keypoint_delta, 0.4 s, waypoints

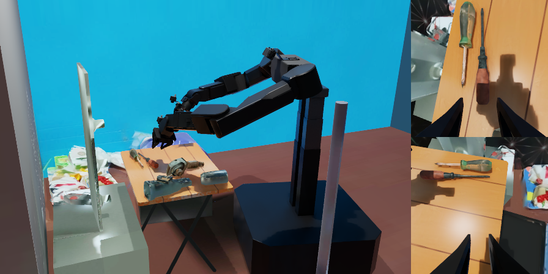R -159 668 2054, -58 74 -34, -51 0 86, 23. L -226 711 1815, -46 83 31, 84 28 47, 42. Camera 817, 0 34 94, 100 0 0

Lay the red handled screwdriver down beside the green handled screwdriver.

R500500500502500496498500504 L499500499504502502497499497
